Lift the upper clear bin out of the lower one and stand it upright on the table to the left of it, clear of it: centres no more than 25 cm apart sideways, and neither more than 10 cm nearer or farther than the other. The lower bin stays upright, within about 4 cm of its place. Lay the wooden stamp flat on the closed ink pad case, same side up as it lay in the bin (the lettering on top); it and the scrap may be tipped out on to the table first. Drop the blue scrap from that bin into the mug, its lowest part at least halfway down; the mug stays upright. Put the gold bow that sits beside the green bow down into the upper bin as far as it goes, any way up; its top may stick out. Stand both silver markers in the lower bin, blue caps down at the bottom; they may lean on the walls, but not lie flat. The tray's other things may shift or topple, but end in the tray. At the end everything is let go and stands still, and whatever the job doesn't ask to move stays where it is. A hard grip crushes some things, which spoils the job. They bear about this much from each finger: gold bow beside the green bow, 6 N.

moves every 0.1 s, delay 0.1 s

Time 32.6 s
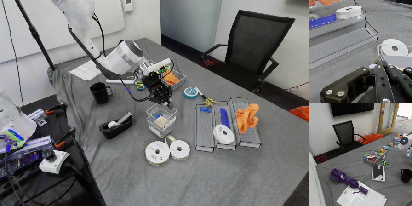C542 R514622383557553437428494430003e400502397

R481444505505504503498
R473461514509506506498
R465482525513507509498
R462497533515508511498
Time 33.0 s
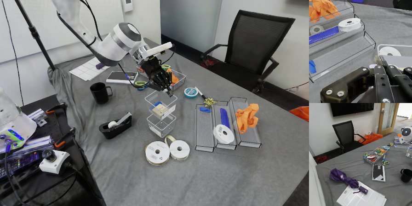C542 R512607386553558439426497433003e393494394

R469501524511506509498
R472504522511506509498
R473505521512506509498
R478502514519521495498
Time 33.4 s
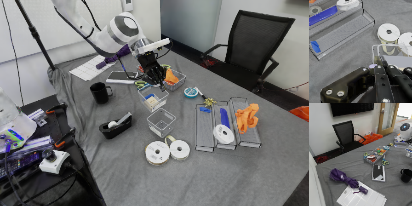C542 R505610397543571444422499437003e391492393

R486496507525536481498
R492493501528549469498
R494493499530555464498
R495494499531557461498
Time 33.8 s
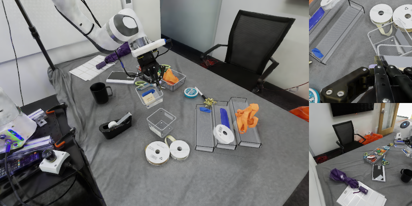C542 R501611399537576447408524470002e390491393

R495494500531558460498
R494494500531559459498
R494495500531559459498
R494495500531559459498
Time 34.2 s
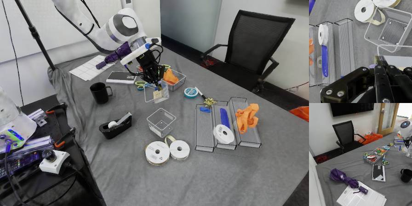C542 R502610399538576448427559534002e389491394

R494496500531560460498
R495496500532560460498
R496496500531559460498
R496497500531559459498
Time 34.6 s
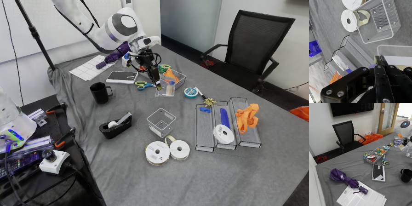C542 R501610399537577448488560579002e388491396

R496498499531559459498
R496499500531559460498
R496500500531560460498
R498514504520542469498
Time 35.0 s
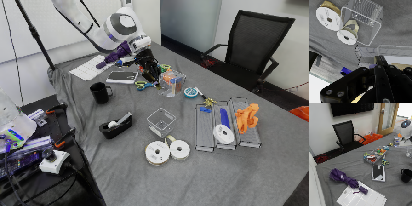C542 R501609399538577448557525578002e387491399

R500528508508524479498
R501538511500511487498
R504543513494505488498
R510543514490502488498
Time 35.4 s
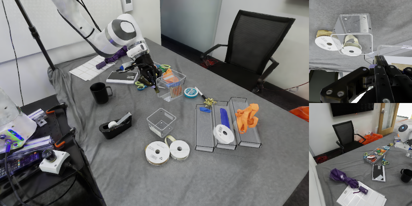C542 R499617402538575446579504561002e388495404

R513537513489501488498
R515533512485500486498
R516529510482500483498
R516524509479500482498
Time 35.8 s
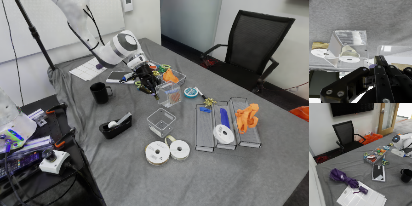C542 R499631405543566438580504560002e391506415

R515521510479499481498
R515510508484499485498
R515501505490499488498
R515492502494499492498
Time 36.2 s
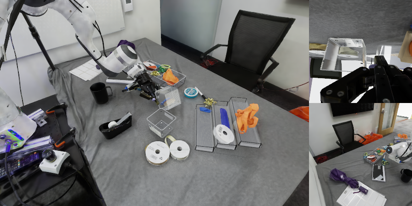C542 R499640408549550429580506559003e391520426

R513487499496499494498
R505484505497500495498
R497484513498500495498
R489486521498500496498
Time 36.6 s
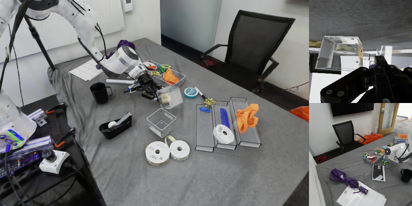C542 R502639409551546427580505559003e390523428

R484488524499500497498
R482489522
R485492515
R486493510
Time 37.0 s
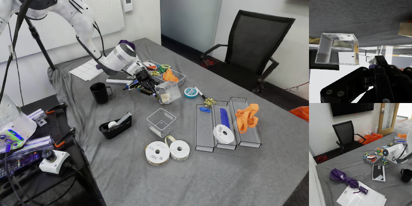C542 R499637415554543427579504561003e388523430

R487493508
R487493507
R487493508
R486493509
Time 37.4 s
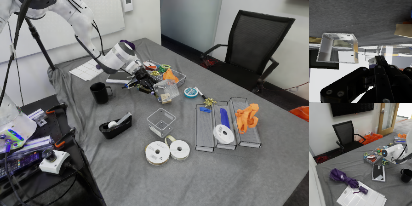C542 R498636418554543427579504561003e386523431

R486494509
R486494509
R488495506
R490495503
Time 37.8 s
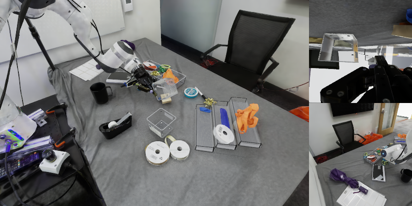C542 R496636420554543428579504561003e385522431

R491495501
R492495500
R492496501
R494498500
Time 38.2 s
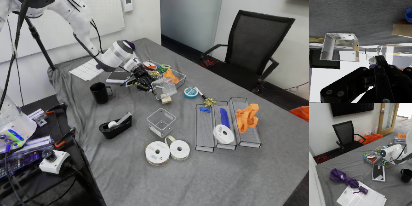C542 R495635421553543427580503560003e385522431

R495499499
R497501497
R498501496
R499502497
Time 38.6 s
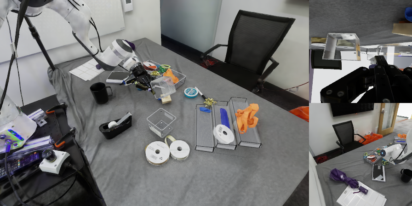C542 R494634422552543427581503559003e385521431

hold
hold
hold
R502500501
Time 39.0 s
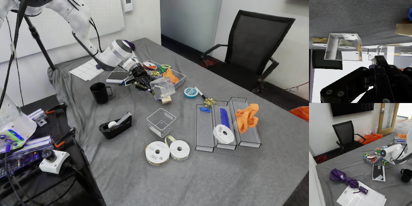C542 R494634421552544426581503559003e385520431

R502500501
R502501501
R502501501
R501501501
R501501502
R501501502
R499491496506499504498
R497480491512499508498
R493469483518499513498
R488459478521499517498
R483455475522499519498
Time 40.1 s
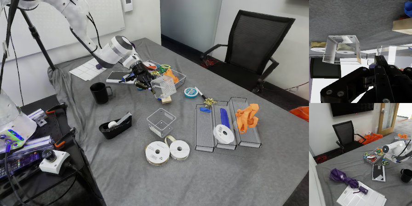C542 R495631420550554433580500560003e385512425

R478456476523499520498
R478470484507483528498
R481484491491466535498
R484498497479453539498
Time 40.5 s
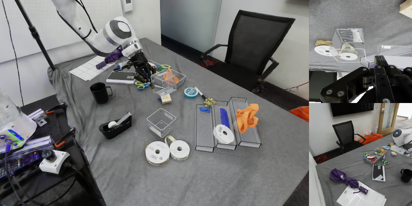C542 R493618413541573446575506566002e384495409

R488506501473446540498
R492508500470443540498
R496506498469442539498
R499503495468441539498
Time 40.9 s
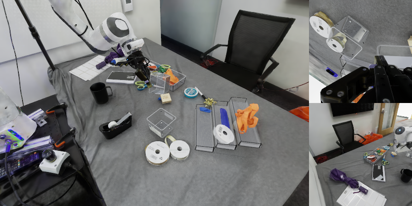C542 R490618414538577449522546586002e384492403

R500501494468441539498
R500499493468441539498
R500498493467441539498
R500498493467441539498
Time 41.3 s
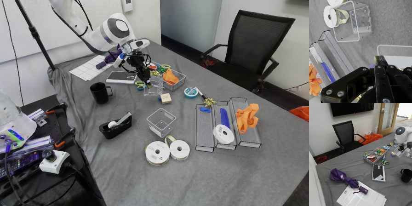C542 R489618415538578450452563561002e386492401

R500499493467441538498
R500499494467441538498
R500500493466441538498
R500500493466441539498
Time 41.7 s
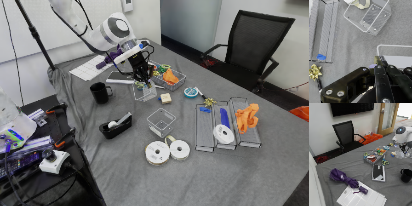C542 R489618415539578451410544500002e387491398

R500500494466441539498
R506510492468461525498
R511520491471480510498
R515530492473493499498
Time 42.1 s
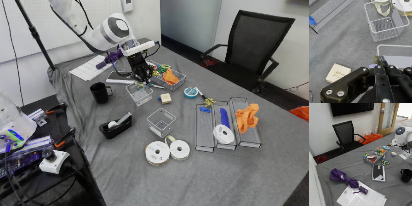C542 R489618413539575447416507446002e388492398

R518538496475498495498
R519537499479501493498
R519533499484501493498
R518526498488501493498
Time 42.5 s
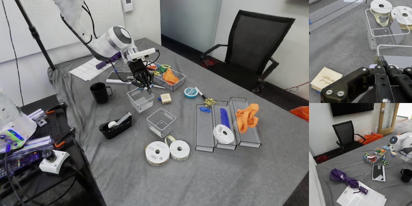C542 R490626412542563435418496443002e393500405

R516520497491501494498
R514515497493501495498
R512512497494501496498
R510512497494501496498
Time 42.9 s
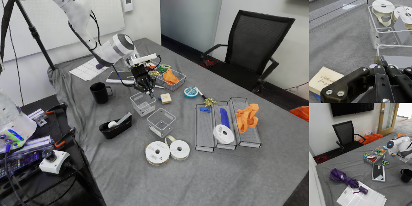C542 R492632411543559432418495443002e396506409

R509512497494501496498
R508513497494501496498
R507510498494500496498
R507507498494500496498
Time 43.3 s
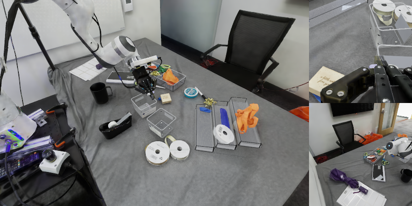C542 R493634411543558431417494444002e397509410

R507505498495500496498
R507503497495500496498
R507503497495500496498
R506503496495500496498
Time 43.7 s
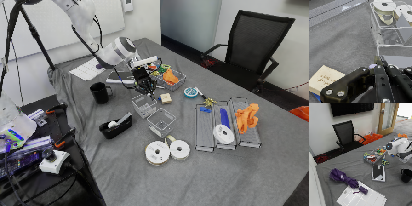C542 R493635411544557430417494444002e398510411

R505504498496500497498
R503504499497500498498
R502502500
hold
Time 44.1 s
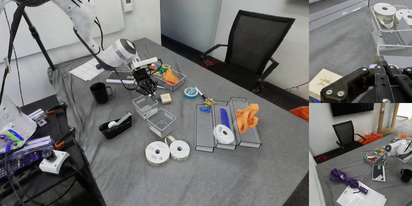C542 R494635411545553428417494444002e397512414

hold
hold
hold
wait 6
R499502499501500501540
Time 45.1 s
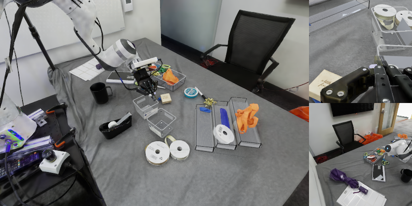C542 R495635411545552428417495444002e397513414

R499502500501500501540
R499502500501500501540
R499501501501500501540
R499500501501500501540
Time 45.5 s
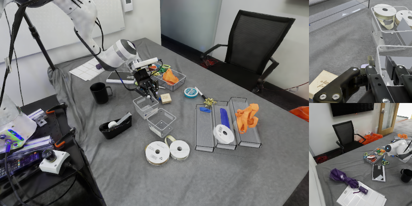C542 R495636410545552428417495444029e398513414

R498500501501500501539
R498499501500500501529
R498499501500500501520
R498499501500500501511
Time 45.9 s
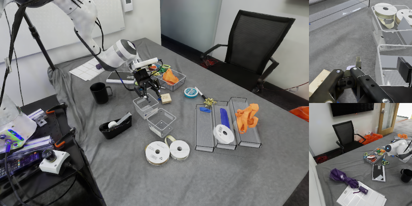C542 R495636411545553428417495444065e398513414

R499498500
R499498499
R499498499
R499498499
R499498500
R499498500
R499498500
R499498500
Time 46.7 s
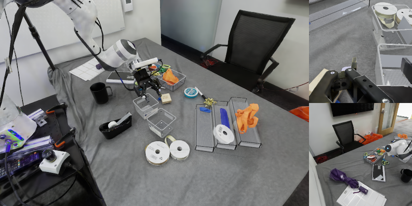C542 R495636411545553428417495444072e398513414

R493489507
R488480515
R488474520505503502500
R490470523511504504500
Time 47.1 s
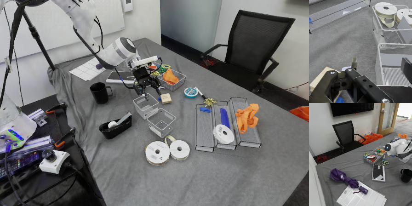C542 R494634414545554429417495444072e397511413

R498477517516506506500
R505485510519506508500
R511495504522507509500
R514502502523507509500
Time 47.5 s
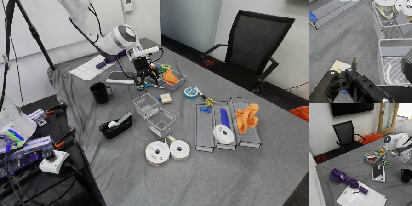C542 R493626420537567436414498448072e395505408

R515505503523507509500
R515506507523506509500
R516506510523506509500
R517505511523506509500
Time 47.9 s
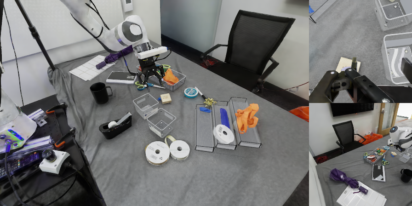C542 R497626420526584452411502455072e398502399

R518505511523507509500
R519505511523507508500
R520506511523507508500
R520508510522506508500
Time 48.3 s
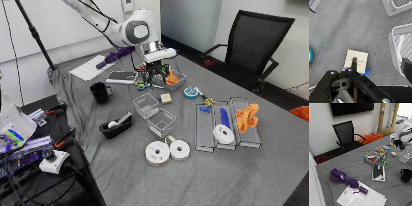C542 R501625422515595472407503463072e402501391

R516510509516504506500
R516512509515504506500
R515514511514504505500
R516515512515504506500
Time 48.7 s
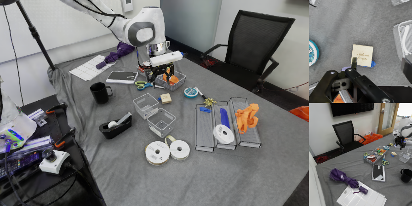C542 R504624422507599489405504468072e404502385

R515515509511503504500
R515515508511504504500
R514514508512504505500
R513514509511504505500
